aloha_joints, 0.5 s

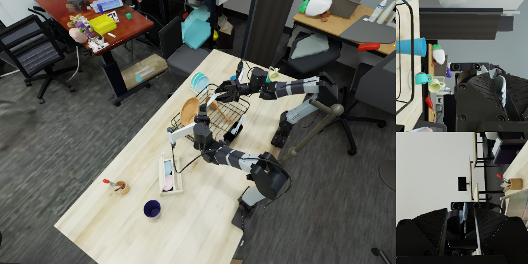R joints 12 67 37 29 -31 89, 364 -73 298, 73 69 0, 0 -1 -100, 34. L joints -9 81 48 33 53 -90, 377 30 295, 47 -88 -1, 0 -1 100, 9. Camera 63 583 1060, 29 -46 -84, -85 -53 0
[-0.163, 1.417, 0.841, 0.581, 0.921, -1.567, 0.10, 0.215, 1.163, 0.652, 0.498, -0.547, 1.550, 0.36]

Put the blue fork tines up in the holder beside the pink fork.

[-0.089, 1.293, 0.971, -0.021, 0.993, -1.118, 0.00, -0.215, 0.921, 0.593, 0.311, -0.696, 1.549, 0.46]
